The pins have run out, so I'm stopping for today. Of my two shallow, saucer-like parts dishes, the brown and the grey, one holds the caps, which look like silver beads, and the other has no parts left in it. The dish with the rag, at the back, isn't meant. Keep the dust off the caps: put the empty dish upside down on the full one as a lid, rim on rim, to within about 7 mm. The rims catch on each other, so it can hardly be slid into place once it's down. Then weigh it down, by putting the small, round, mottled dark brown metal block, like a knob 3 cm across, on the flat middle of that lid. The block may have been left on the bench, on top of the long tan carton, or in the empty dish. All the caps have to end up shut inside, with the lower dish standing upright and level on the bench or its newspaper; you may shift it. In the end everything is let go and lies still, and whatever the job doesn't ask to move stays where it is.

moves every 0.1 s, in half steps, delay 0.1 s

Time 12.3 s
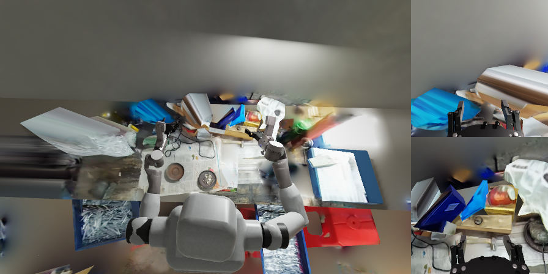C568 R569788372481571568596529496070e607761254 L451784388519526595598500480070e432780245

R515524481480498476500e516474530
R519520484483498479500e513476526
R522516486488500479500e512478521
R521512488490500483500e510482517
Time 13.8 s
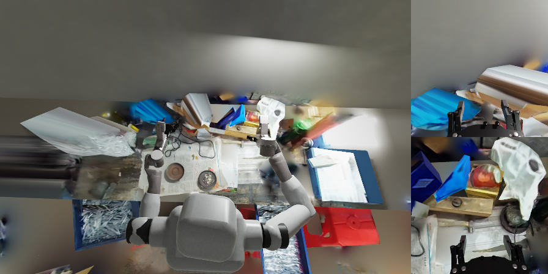C568 R576795366501585553600503494070e611754263 L451784388519526595598500480070e432780245

R489526534494508505500e473508535
R479534548493510507500e459510552
R470540557491510506500e447508563
R460540565489510505500e437502573
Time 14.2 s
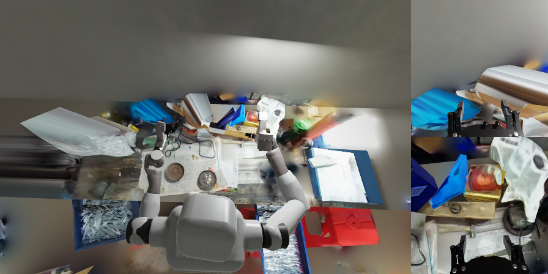C568 R574801373501587549599505488070e605755270 L451784388519526595598500480070e432780245

R450536565488510504500e431494579
R447526563490508500500e428484579
R448518559491506496500e430478573
R450510551492506494500e433472566
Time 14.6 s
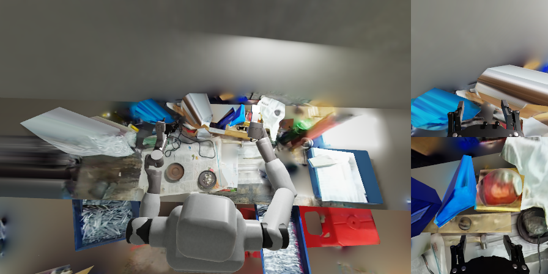C568 R566808385503591541598505481070e593754284 L451784388519526595598500480070e432780245

R457502541495504494500e441472554
R468498532496502495500e454476539
R480496518e471484524
R489496509e488492511
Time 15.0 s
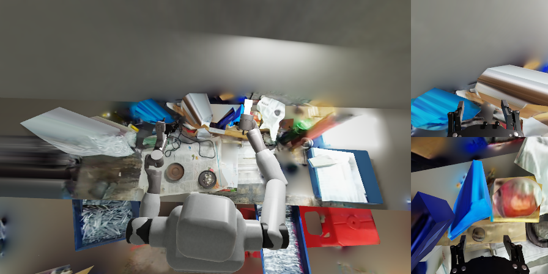C568 R559809392508593537598500478070e583749293 L451784388519526595598500480070e432780245

R496500502
R496500499
R494500501
R494500501
R496500499
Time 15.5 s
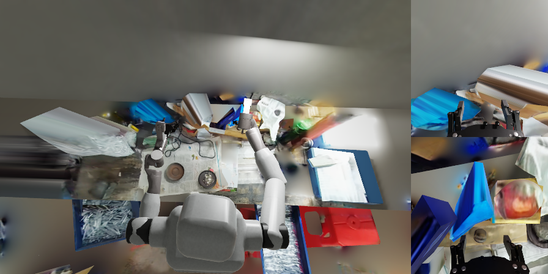C568 R559809393508593537598500478070e582749294 L451784388519526595598500480070e432780245

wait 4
R496512499498500499490
R493524500498500499490
R491530499500500500493
R494526498
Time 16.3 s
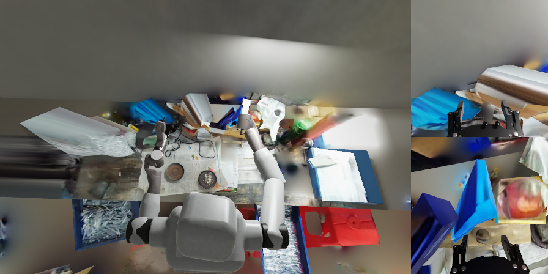C568 R557812393508593537598500478061e580749294 L451784388519526595598500480070e432780245

R498530496498500499489
R499530497498500499489
R501528498498500499493e502494504
R501518498e505492503
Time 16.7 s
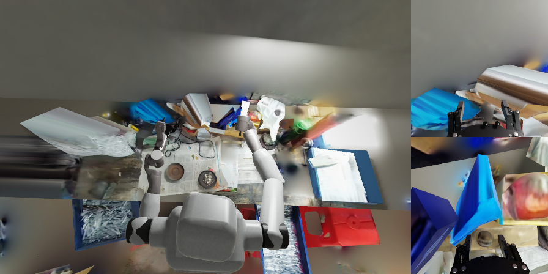C568 R556817393508593537598500478051e580750294 L451784388519526595598500480070e432780245

R507510500
R506510502
R504508501500500500460
R503504499500500500460
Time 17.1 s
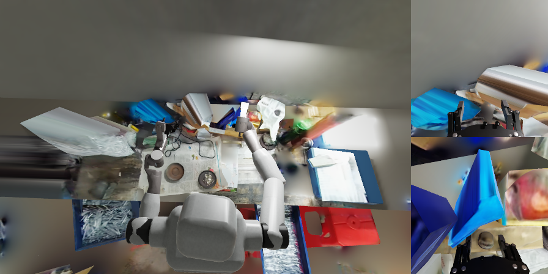C568 R556820393508593537598500478044e580749295 L451784388519526595598500480070e432780245

R503502499500500500462
R503502499500500500472
R503502499501500498472
R503502499499500497472
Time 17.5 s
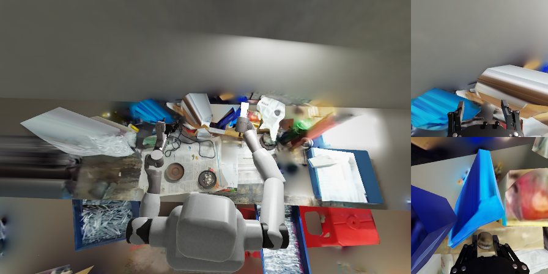C568 R556820393508593537598501478028e580749295 L451784388519526595598500480070e432780245

R504490498
R503476499
R502468501
R502464504
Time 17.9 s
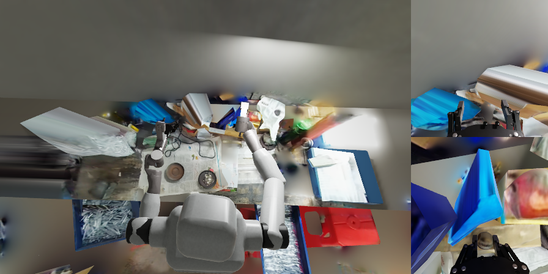C568 R556818392508593536598500479028e580749295 L451784388519526595598500480070e432780245

R502462504
R504464505
R501476506
R502488504e508490503
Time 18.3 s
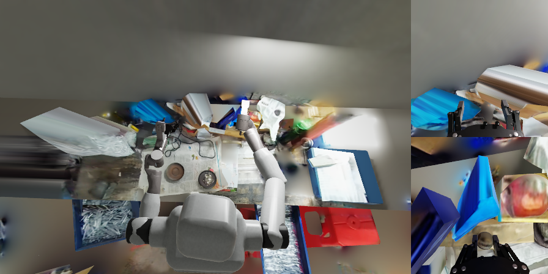C568 R556812392508593536598500479028e581748295 L451784388519526595598500480070e432780245

R502494504e508490503
R505494503
R502494504
R501496503
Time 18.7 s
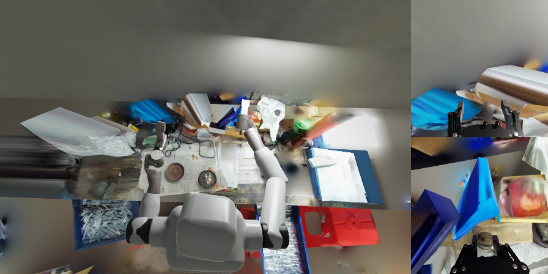C568 R556812392508593536598500479028e582747295 L451784388519526595598500480070e432780245

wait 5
R503500499502498501490e507502497
R502498497506490499490e522504489
R502498489508478498490e543506476
R498502472509468497490e561508464
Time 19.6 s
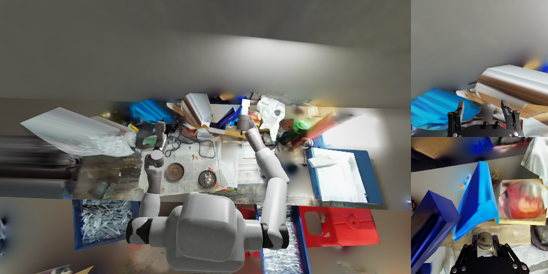C568 R557810393507591540599499483028e585747294 L451784388519526595598500480070e432780245

R494508452508460498490e573506453
R485516427504452498490e580502444
R480524399499450497490e581496439
R473530377495450497490e578492437
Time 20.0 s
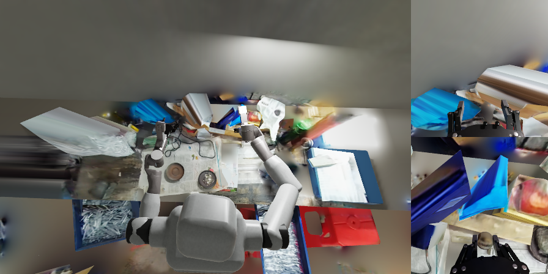C568 R554811382496589545599498512028e599747285 L451784388519526595598500480070e432780245

R475534364489452498490e569488438
R477532368487458498490e557484445
R484524389488468499490e544486457
R488514426492480502490e526490472
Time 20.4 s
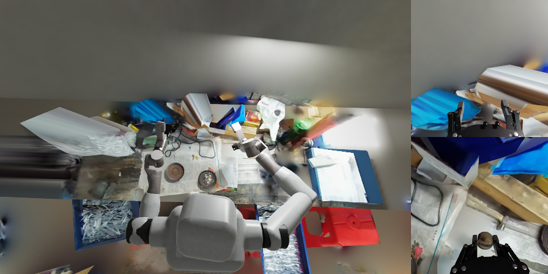C568 R549817358485592537591498542028e611745275 L451784388519526595598500480070e432780245

R495508465494492501490e512496486
R499504487
R499502494
R498502496
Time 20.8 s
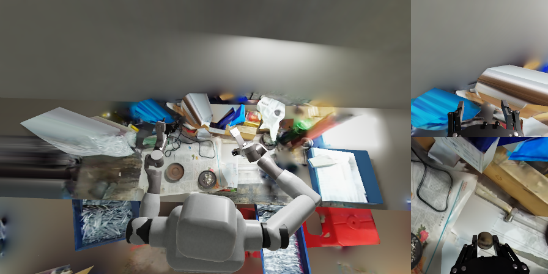C568 R549818352483593533588499547028e613744272 L451784388519526595598500480070e432780245

R498502496
R499502494
R498502496
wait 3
L498502499499500504500e494500498
L491508496503502517500e479496495
L480514491506502533500e455490491
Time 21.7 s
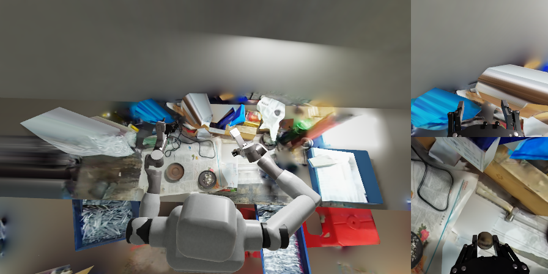C568 R549818352482593533588500547028e613744272 L450784388519526595598503480070e430780245

L473526483508504549500e433484485
L473532476509510562500e415474483
L477536467510518570500e403462479
L483542454513524577500e394448478
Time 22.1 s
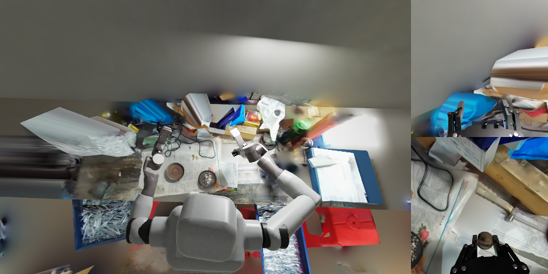C568 R549818352482593533588500547028e613744272 L445787385514524596589539477070e417776242

L493552439515532581500e388434479
L504566423512542581500e389420482
L511580403509548579500e395408486
L511592381506556572500e404396492
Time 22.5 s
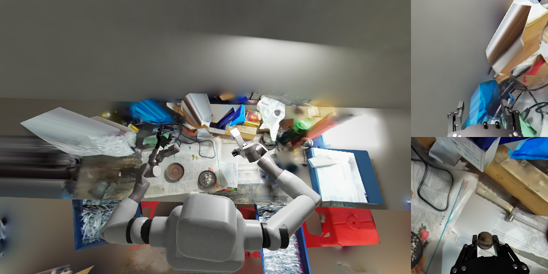C568 R549818352482593533588500547028e613744272 L444796373524523594547583468070e396762239

L506602361501560566500e415390497
L490608345492562560500e427386503
L481604334486560551500e441388508
L464592334484554545500e456396511
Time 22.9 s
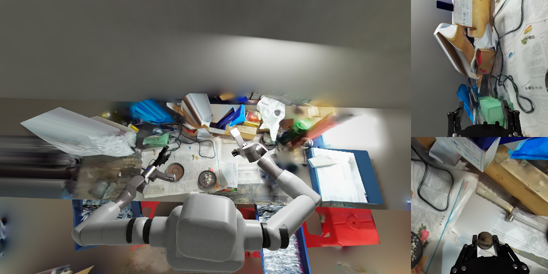C568 R549818352482593533588500548028e613744272 L445814346548538579491592462070e380741238

L455578343482548536500e468408512
L454558362481540528500e479422512
L459540394484530520500e488442511
L472522435490516510500e493466507
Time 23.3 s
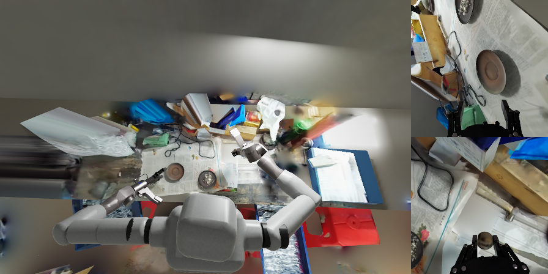C568 R549818352482593533588500548028e613744272 L438828317559558556458581460070e374725241

L488510472495506504500e498486503
L497504491
hold
hold
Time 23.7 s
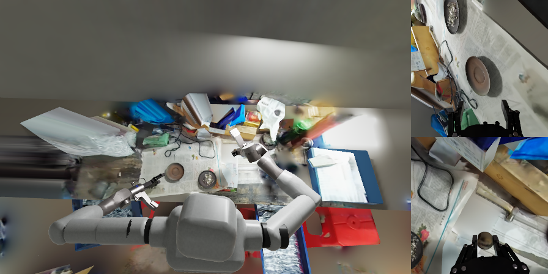C568 R549818352482593533588500548028e613744272 L436829311560562551453579460070e373721241

hold
L509514497502500501460
L521528495502500501460
L527540504500500500467
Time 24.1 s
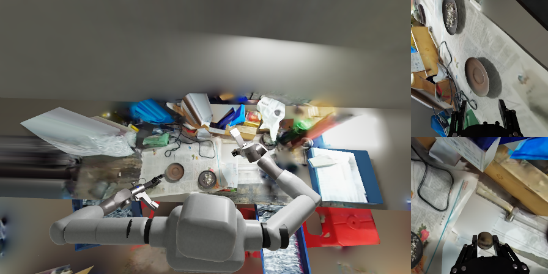C568 R549818352482593533588500548028e613744272 L437831311560562551453579460050e373723241

L525542517500500500486
L525538527501498498495
L527536528
L523522523
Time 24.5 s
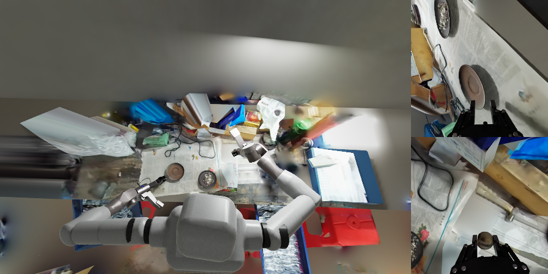C568 R549818352482593533588500548028e613744272 L442839314560562551453579460027e376733239

L521510519
L514502515
L510502510
L504502505500500500474
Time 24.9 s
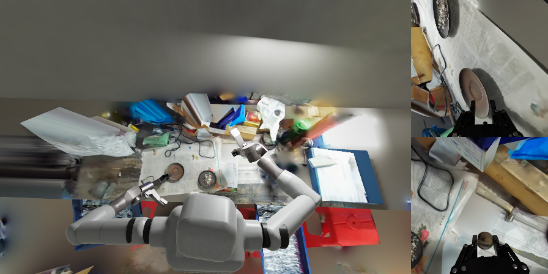C568 R549818352482593533588500548028e613744272 L446841317560561552453579460027e378738240

L501502503500500500474
L501500503500500500484
hold
hold
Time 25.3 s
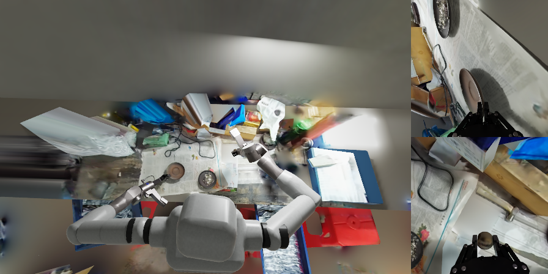C568 R549818352482593533588500548028e613744272 L446841317560561552453579460003e378738240

hold
L500456500
L498410499
L502428501
L505476496
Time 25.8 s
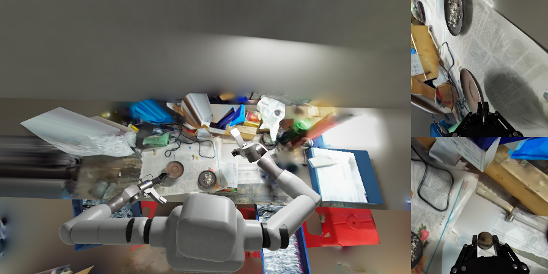C568 R549818352482593533588500548028e613744272 L446832318559561552453579460003e375731240

L503500495
hold
hold
L505488496491492489499
L507478497484484477499
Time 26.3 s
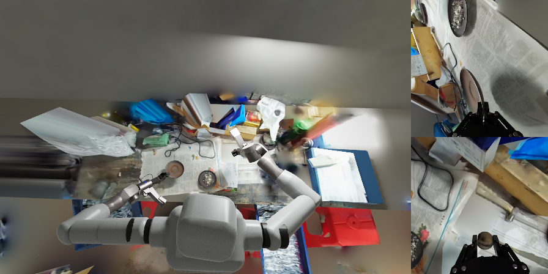C568 R549818352482593533588500548028e613744272 L446830317560561551455579458003e375729241

L509474497482482473499
L509476497480480472499
L512476496479482474499
L512476496479482474499
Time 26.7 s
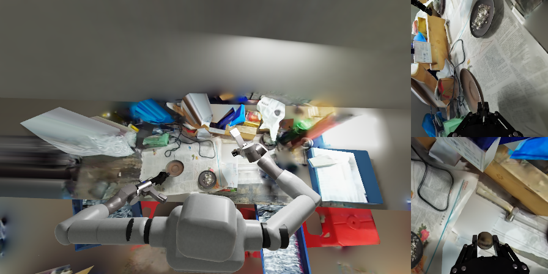C568 R549818352482593533588500548028e613744272 L448825317564557552477579443003e374727240

L513476495479484474499
L515478493479484474499
L516480494479484474499
L516480494478484472499
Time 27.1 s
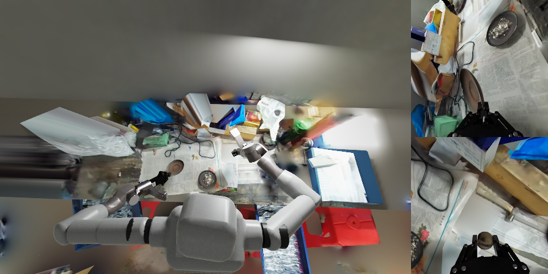C568 R549818352482593533588500548028e613744272 L451821316568552552500571429003e374725240

L516480494478486472499
L519482494478486472499
L519482494478486472499
L522482493478486472499
